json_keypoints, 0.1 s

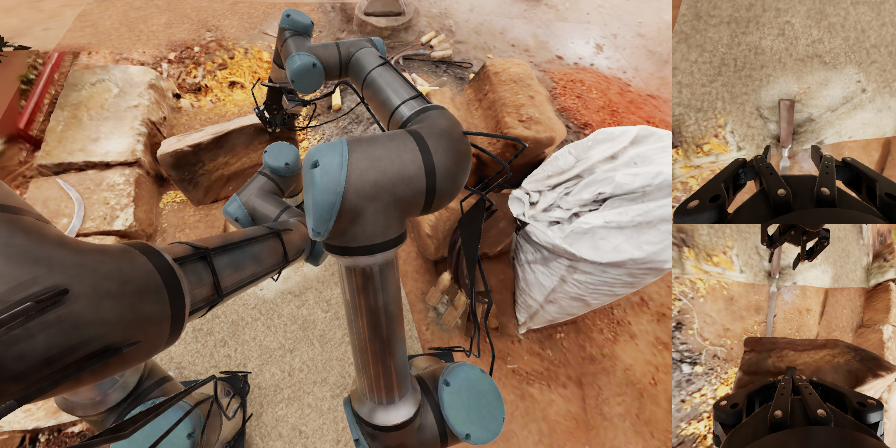R 723 95 193, -12 33 -94, -29 89 35, 1. L 458 41 81, 0 -1 -100, -27 96 -1, 66. Camera 77 -4 831, 45 -9 -89, -10 -99 5
{"right": {"points": [737.3, 54.9, 305.7, 726.1, 85.4, 189.7, 720.2, 103.9, 197.0]}, "left": {"points": [457.6, 41.7, 201.4, 446.0, 82.3, 81.1, 469.6, -0.7, 81.8]}}

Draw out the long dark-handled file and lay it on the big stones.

{"right": {"points": [737.4, 54.9, 305.7, 726.1, 85.6, 189.8, 720.3, 103.7, 197.0]}, "left": {"points": [456.6, 39.6, 199.9, 444.7, 80.7, 79.8, 468.4, -2.4, 80.1]}}
